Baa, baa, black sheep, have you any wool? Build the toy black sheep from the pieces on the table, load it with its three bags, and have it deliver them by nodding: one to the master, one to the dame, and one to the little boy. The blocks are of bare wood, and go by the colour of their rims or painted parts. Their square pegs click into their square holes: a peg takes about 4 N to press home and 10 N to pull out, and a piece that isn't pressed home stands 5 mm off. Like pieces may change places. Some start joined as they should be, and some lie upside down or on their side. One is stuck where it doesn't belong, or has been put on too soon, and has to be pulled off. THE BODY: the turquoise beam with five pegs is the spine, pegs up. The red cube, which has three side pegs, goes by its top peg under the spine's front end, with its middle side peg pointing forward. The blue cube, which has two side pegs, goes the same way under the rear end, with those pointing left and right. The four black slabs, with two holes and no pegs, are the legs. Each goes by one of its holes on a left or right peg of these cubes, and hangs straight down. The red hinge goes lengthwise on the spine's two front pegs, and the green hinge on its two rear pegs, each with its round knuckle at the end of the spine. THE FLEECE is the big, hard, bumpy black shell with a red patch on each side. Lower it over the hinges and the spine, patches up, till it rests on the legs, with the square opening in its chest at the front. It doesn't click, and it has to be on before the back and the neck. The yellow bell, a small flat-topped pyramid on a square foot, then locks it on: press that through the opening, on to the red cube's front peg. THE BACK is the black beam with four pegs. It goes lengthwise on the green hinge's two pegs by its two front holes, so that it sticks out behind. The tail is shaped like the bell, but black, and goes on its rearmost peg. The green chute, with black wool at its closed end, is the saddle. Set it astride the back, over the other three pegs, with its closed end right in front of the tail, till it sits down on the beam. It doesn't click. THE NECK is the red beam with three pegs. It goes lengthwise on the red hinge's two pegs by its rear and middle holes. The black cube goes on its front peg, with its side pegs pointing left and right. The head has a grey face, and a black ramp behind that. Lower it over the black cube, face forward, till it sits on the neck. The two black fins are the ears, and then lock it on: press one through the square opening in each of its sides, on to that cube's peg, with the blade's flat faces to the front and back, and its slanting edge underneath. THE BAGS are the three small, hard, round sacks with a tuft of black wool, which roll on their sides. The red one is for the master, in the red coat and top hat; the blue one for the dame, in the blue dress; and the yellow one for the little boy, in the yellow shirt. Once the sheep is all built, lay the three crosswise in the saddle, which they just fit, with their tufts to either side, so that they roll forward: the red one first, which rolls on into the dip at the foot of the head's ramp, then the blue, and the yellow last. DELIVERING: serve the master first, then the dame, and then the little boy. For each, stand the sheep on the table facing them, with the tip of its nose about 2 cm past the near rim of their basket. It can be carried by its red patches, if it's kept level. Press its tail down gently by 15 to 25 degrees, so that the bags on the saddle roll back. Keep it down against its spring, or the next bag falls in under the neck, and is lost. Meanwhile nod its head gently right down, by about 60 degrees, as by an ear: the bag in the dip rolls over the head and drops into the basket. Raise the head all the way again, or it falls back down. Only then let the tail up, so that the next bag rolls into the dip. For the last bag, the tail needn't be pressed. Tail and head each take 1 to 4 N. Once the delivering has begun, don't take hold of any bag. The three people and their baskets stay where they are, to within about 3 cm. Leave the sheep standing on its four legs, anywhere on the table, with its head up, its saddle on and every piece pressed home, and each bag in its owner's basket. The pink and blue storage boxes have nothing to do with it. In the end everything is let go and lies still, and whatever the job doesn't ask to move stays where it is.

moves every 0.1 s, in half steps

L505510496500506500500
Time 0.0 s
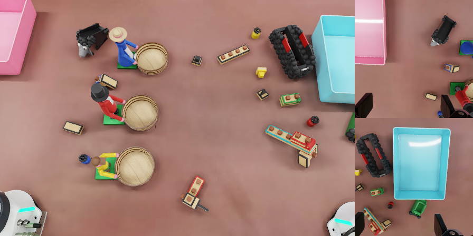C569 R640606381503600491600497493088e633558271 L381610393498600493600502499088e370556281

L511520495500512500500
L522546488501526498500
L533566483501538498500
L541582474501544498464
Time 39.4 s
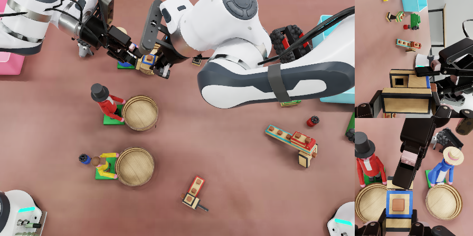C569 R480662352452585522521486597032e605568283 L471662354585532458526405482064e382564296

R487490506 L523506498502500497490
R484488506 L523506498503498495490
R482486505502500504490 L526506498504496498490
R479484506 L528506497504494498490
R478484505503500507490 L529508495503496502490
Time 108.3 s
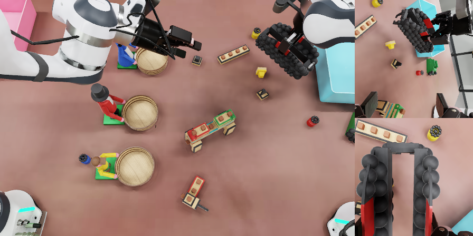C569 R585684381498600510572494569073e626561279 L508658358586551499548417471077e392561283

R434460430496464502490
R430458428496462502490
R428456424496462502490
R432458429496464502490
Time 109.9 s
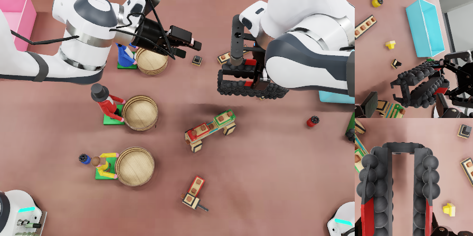C569 R550670344500600504508496600073e619555257 L508658358586551499548417471077e392561283

R427454430497462505490
R424452430495460504490
R426452434495462504490
R420450433494462506490
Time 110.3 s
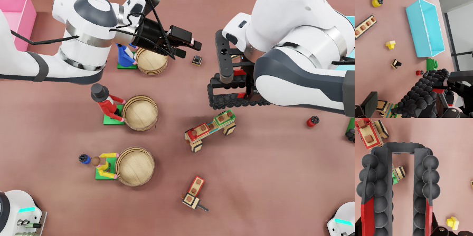C569 R542666335502600504490496599073e618555253 L508658358586551499548417471077e392561283

R415450432494460506490
R420452435494462506490
R420464433492460504490
R423476435492460504490
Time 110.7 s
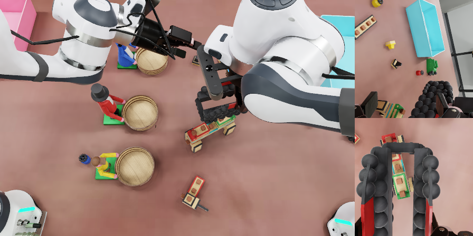C569 R534663326502600504472497596073e617555251 L508658358586551499548417471077e392561283

R427484440492462504490
R442486457492472504490
R456500476492478504490
R466510490492480504490
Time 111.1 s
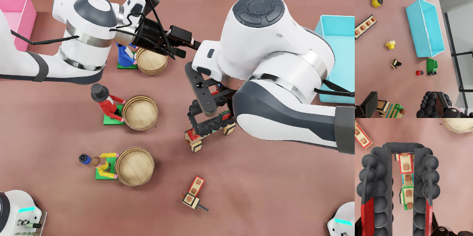C569 R529664320502600504461497592073e616555250 L508658358586551499548417471077e392561283

R471520497492482504490
R471524500492482504490
R471522500494484506490
R470520502497486505490
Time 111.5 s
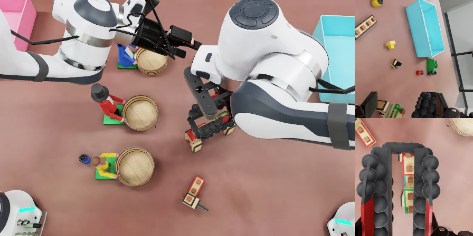C569 R529667319503600501457500590073e616555253 L508658358586551499548417471077e392561283

R472514503498488506490
R473512501498488506490
R474512500498490506490
R476510501499490504490
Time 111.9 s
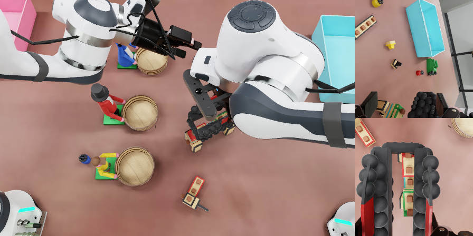C569 R528670319502600501455500590073e615556255 L508658358586551499548417471077e392561283

R476506501499492504490
R474502500499492504490
R474500500498494506490
R474498500498494506490
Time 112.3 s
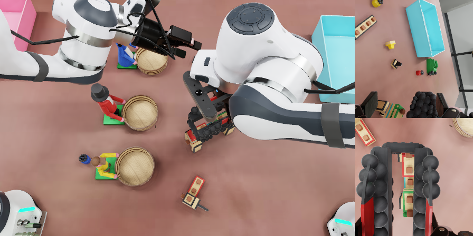C569 R528671319502600501455500589073e615556256 L508658358586551499548417471077e392561283

R474498500498494506490
R477498499499494504490
R483496501498496503490
R487496501
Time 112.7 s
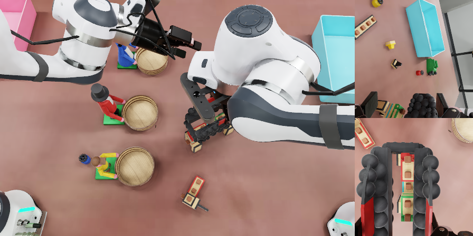C569 R526671319501600501453499588073e615556256 L508658358586551499548417471077e392561283

R491494503
R495496504
hold
hold
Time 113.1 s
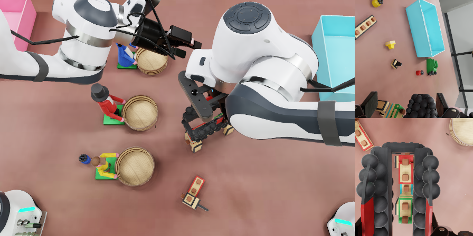C569 R524671320500600501452499588073e614556257 L508658358586551499548417471077e392561283

R506498499
R506498499
R506498499
R506498499
R503498499
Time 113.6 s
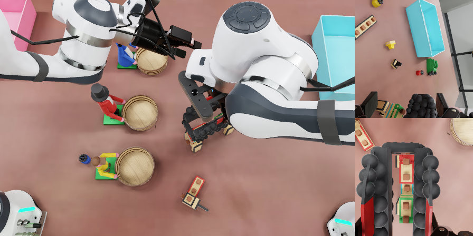C569 R525671320500600500452500588073e614556258 L508658358586551499548417471077e392561283

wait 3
R499502497
R496506495
R492510494503500499490
R488514492
R487524491
R486532493
R488542497
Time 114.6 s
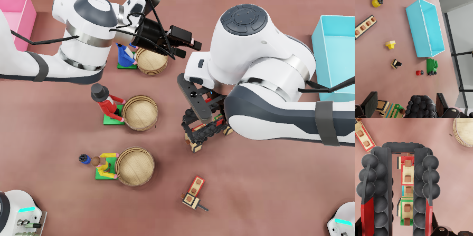C569 R524672319501600500451501587073e614557259 L508658358586551499548417471077e392561283

R488550499
R491556499
R494556498
R495546497
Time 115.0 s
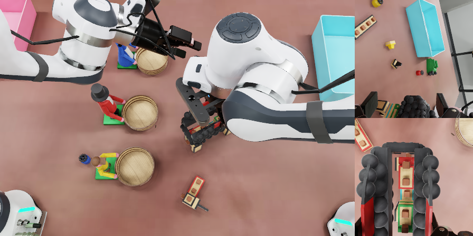C569 R523678319501600499451501587073e613558263 L508658358586551499548417471077e392561283

R497538498
R498532499507502500490
R500528500507502500490
R503526499507502500490
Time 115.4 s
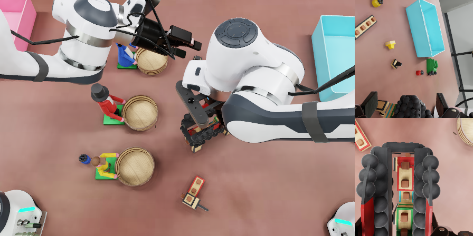C569 R523681319501600499451501587073e612558265 L508658358586551499548417471077e392561283

R503526499507502500490
R503524499507502500490
R503524499504502501490
R503524499504504501490
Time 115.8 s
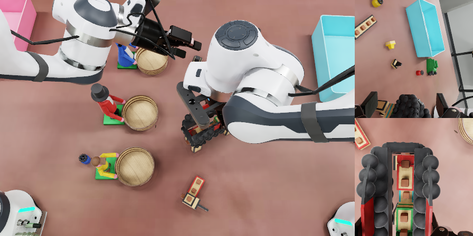C569 R524682319501600499451501587073e612559266 L508658358586551499548417471077e392561283

R502526501506504502490
R502526501506502502490
R501524498507502500490
R502522497506502499490
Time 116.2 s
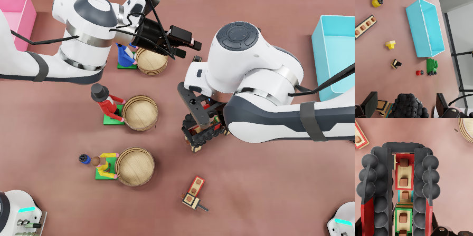C569 R524684320501600499451501587073e612559267 L508658358586551499548417471077e392561283

R499518497506502499490
R499516497507502500490
R499516497507504500490
R499514497506504502490
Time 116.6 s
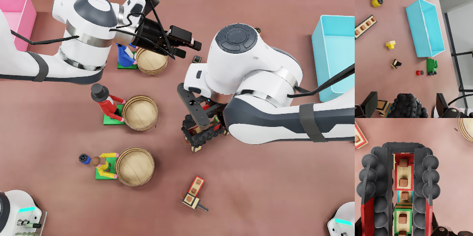C569 R524684320501600500451500587073e612559267 L508658358586551499548417471077e392561283

R501514496
R502510497
R503504499
hold
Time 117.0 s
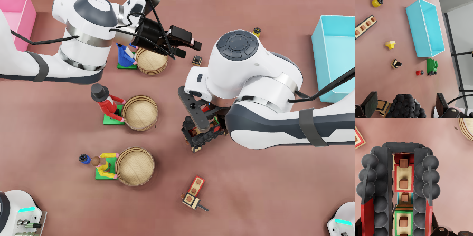C569 R524686319500600501452499588073e612559267 L508658358586551499548417471077e392561283

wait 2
R500500500
R500502500
R500504500
R500506500
R500508500
R500512500
R500516500
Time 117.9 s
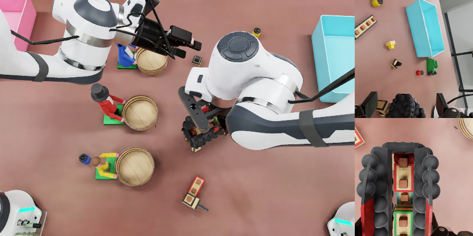C569 R525687319500600502452498588073e612559267 L508658358586551499548417471077e392561283

R500520500
R500518500
R499520502
R498522499
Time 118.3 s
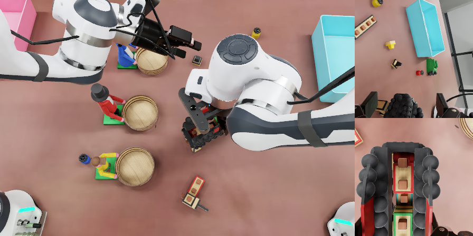C569 R525689319500600502452498588073e611560268 L508658358586551499548417471077e392561283

R498524499
R498526499
R498526499
R498526499
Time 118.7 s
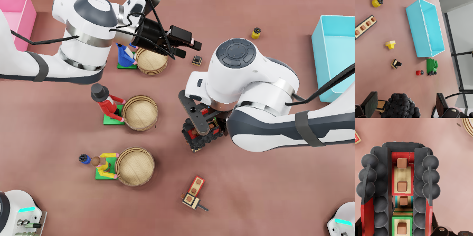C569 R525692319500600502452498588073e611560270 L508658358586551499548417471077e392561283

R498520499
R498518499
R498518499
R498516499
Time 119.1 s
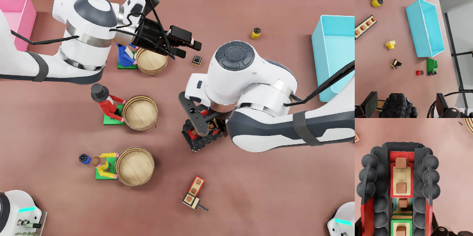C569 R525694319500600502452498588073e610561272 L508658358586551499548417471077e392561283

R498518499
R498520499
R498516499
R498516499
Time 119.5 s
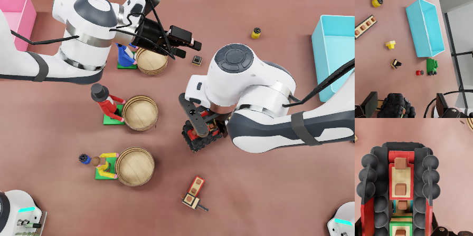C569 R525696319500600502452498588073e609562273 L508658358586551499548417471077e392561283

R498514499
R498514499
R498514499
R498514499
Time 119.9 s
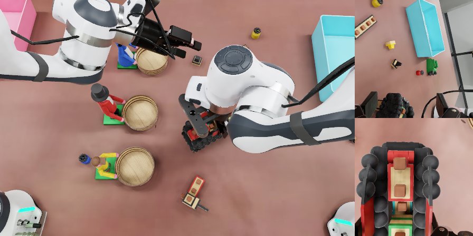C569 R525697319500600502452498588073e609562274 L508658358586551499548417471077e392561283

R498514499
R498512499
R498510499
R498510499
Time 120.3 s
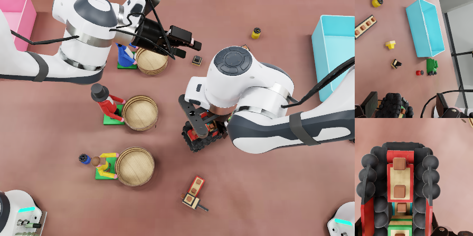C569 R525698319501600502452498588073e609563275 L508658358586551499548417471077e392561283

R498510499
R498510499
R498508499
R498508499
R498508499
R498508499
R500500500
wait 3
R500500500500500500514
R500500500500500500514
R500500500500500500514
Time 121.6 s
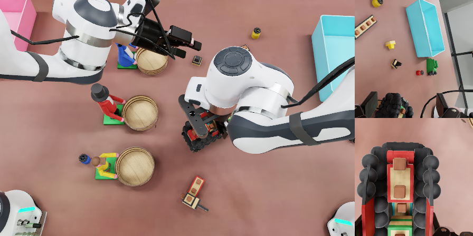C569 R524698320500600502452498588082e609563275 L508658358586551499548417471077e392561283

R500500500500500500511
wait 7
R503488499
R503480499
R503456499
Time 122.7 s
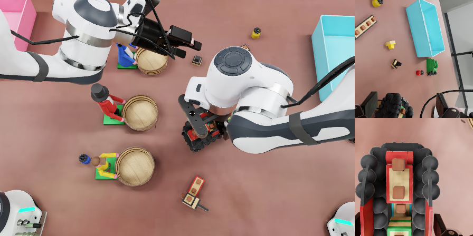C569 R524698320500600502452498588087e609563274 L508658358586551499548417471077e392561283

R502434497
R517408511497486501500
R529392522492472502500
R549420542491464503465
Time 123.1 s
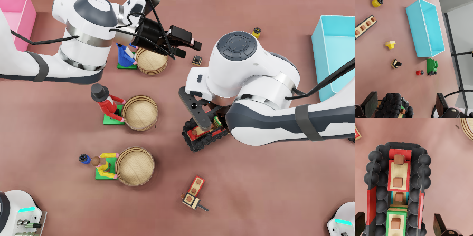C569 R526688323500600501446499584087e611560270 L508658358586551499548417471077e392561283

R559456556489466505465
R561492560488468507466
R558516558487468506482
R555528558484468506500
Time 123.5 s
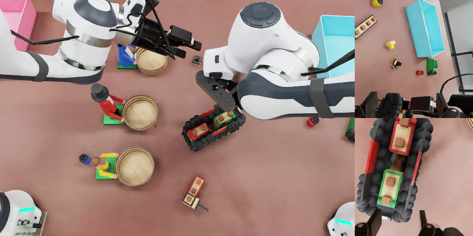C569 R536685335499600500432499574052e615559270 L508658358586551499548417471077e392561283

R550534555484468506500
R527526535486478507500
R522524539486478507500
R523522544486474507500
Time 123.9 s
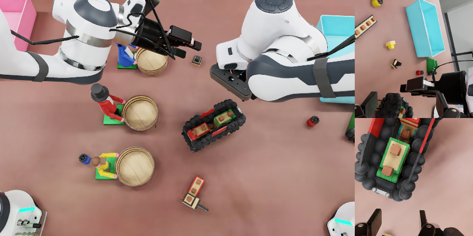C569 R543690342498600495424502564052e617561275 L508658358586551499548417471077e392561283

R532526557486470507500
R525520545488478507500
R529524550488476507500
R531526554487474506500
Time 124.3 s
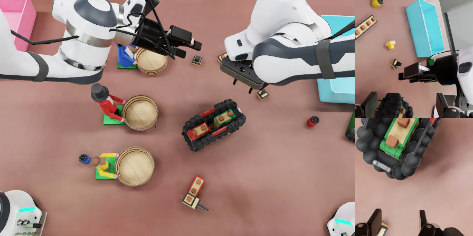C569 R549693350496600491417502555052e619564282 L508658358586551499548417471077e392561283

R540530563487468506500
R529522550489476505500
R530526556489474505500
R533528558489472505500
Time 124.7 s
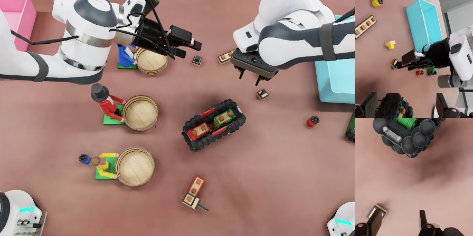C569 R556697358496599487410502545052e621567289 L508658358586551499548417471077e392561283

R540530567489468505500
R528524552491476503500
R531526554489474505500
R532528557489472505500
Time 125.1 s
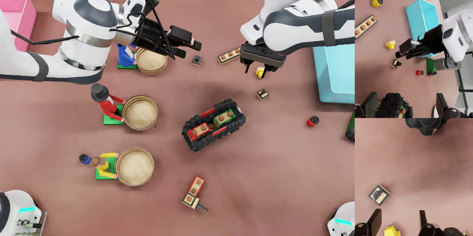C569 R562700367496598483406502533052e624572296 L508658358586551499548417471077e392561283

R539530564489468505500
R530524553492476504500
R527524549491478506500
R522522543492478504500
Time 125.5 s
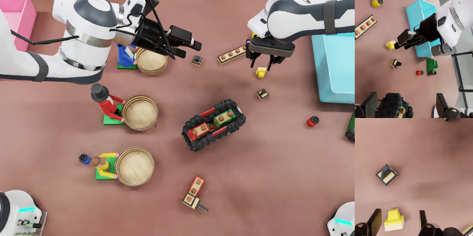C569 R568704375497598480403502522052e626577302 L508658358586551499548417471077e392561283

R521520540491478503500
R519518537492480504500
R515516532492482504500
R511512524493486503500
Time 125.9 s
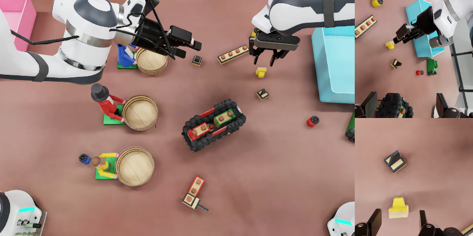C569 R572706380498597477401501515052e627581306 L508658358586551499548417471077e392561283

R508510520493488503500
R506508516496488502500
R506508516496488502500
R507508514496488502500
